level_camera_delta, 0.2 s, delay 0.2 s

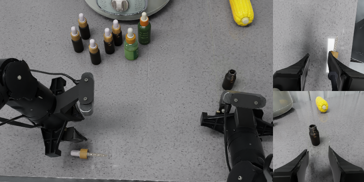R 187 660 365, 8 41 91, 99 8 -12, 37. L -130 635 297, 35 93 8, 2 7 -100, 34. Camera 690, -2 86 51, 100 2 0

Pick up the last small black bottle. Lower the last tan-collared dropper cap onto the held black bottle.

R497487506518494490501 L502509472492510501501
